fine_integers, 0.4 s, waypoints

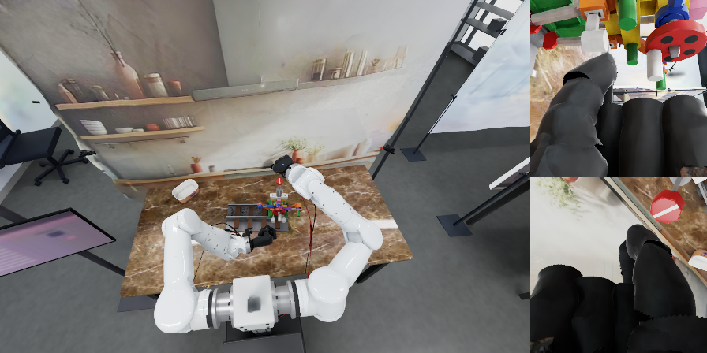R 501 -154 485, 17 29 -94, -97 -13 -21, 0, tips 23 -139 197, 22 -143 178, -24 -127 100, -12 -128 91, 9 -120 81. L 386 -91 168, 81 -39 -44, -24 -90 36, 0, tips -2 144 192, -7 137 181, -28 125 101, -16 123 93, 2 118 87. Camera -116 -40 1262, 62 -4 -79, -9 -100 -2
50066,-15420,48507,-21355,18227,877,0,2338,-13923,19671,2192,-14344,17775,-2416,-12680,9983,-1238,-12844,9135,873,-11993,8147,38622,-9098,16833,23446,-384,13340,0,-169,14369,19187,-678,13741,18144,-2829,12521,10056,-1629,12272,9284,228,11782,8652

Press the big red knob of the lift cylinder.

50027,-15379,48456,-21331,18160,783,0,2274,-13936,19696,2188,-14363,17792,-2416,-12680,9983,-1239,-12845,9134,871,-11994,8145,39207,-10089,15865,23060,-256,14253,0,-153,14390,19172,-678,13741,18144,-2835,12526,10052,-1629,12272,9284,227,11782,8652
